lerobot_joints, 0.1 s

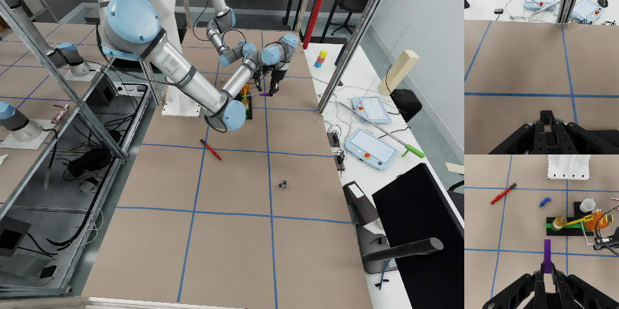R joints 51 -35 82 -112 128 222, 592 -134 237, -12 -1 -99, -2 100 0, 20. L joints -33 -133 -87 -99 -93 -70, 551 96 91, 35 1 -94, 3 -100 0, 15. Camera 402 -1118 1009, -2 56 -83, 100 6 1
{"right_j1.pos": 51.0, "right_j2.pos": -34.7, "right_j3.pos": 82.5, "right_j4.pos": -112.3, "right_j5.pos": 128.0, "right_j6.pos": 222.4, "right_grip.pos": 23, "left_j1.pos": -32.7, "left_j2.pos": -133.5, "left_j3.pos": -87.1, "left_j4.pos": -99.0, "left_j5.pos": -93.0, "left_j6.pos": -69.9, "left_grip.pos": 17}

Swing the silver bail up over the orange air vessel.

{"right_j1.pos": 51.0, "right_j2.pos": -34.7, "right_j3.pos": 82.5, "right_j4.pos": -112.3, "right_j5.pos": 128.0, "right_j6.pos": 222.4, "right_grip.pos": 0, "left_j1.pos": -30.3, "left_j2.pos": -131.2, "left_j3.pos": -92.2, "left_j4.pos": -98.2, "left_j5.pos": -85.3, "left_j6.pos": -71.4, "left_grip.pos": 0}
